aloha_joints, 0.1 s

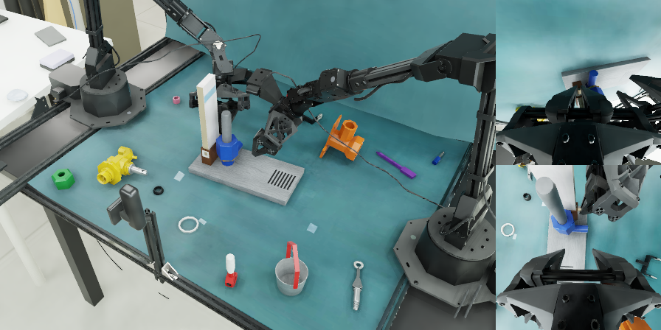R joints -9 11 26 36 21 -50, 39 -1 80, -11 58 -81, 98 19 0, 64. L joints 21 6 34 -37 48 -48, 35 113 56, -37 -28 -88, 12 -96 26, 6. Camera -682 -439 796, 61 40 -69, 55 -84 0
[0.366, 0.112, 0.600, -0.649, 0.830, -0.834, 0.09, -0.162, 0.198, 0.451, 0.635, 0.373, -0.869, 0.94]

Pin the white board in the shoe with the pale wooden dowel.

[0.369, 0.109, 0.594, -0.651, 0.831, -0.833, 0.04, -0.162, 0.198, 0.451, 0.635, 0.373, -0.869, 0.96]
